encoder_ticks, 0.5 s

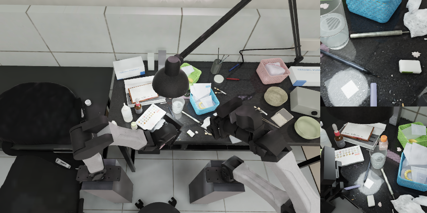R joints 34 34 56 -57 -1 0, 148 -198 227, 67 47 -58, 57 -82 0, 50. L joints -68 96 41 13 -22 -18, 189 -39 16, 60 -50 -63, -65 -76 -1, 40. Camera -185 24 929, 51 0 -86, 1 -100 1
2438,2438,2682,1398,2042,2042,50,1270,3141,2517,2191,1803,1847,40

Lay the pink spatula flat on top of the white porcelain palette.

2438,2438,2682,1398,2042,2042,50,1269,3158,2505,2224,1801,1846,40
